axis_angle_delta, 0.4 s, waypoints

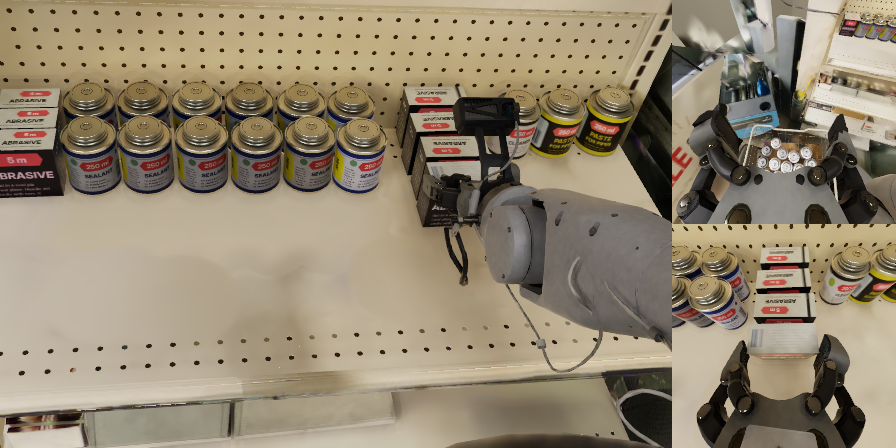R 406 -559 72, 64 -61 -46, -69 -72 -1, 96. L 360 444 180, 88 -38 -27, -40 -92 0, 121. Camera 145 136 706, 38 -59 -72, -78 -62 9

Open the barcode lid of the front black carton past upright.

right position: -0.2 0.1 0.4; rotation: 0.67 0.74 0.00 8.1; gripper: 5.5
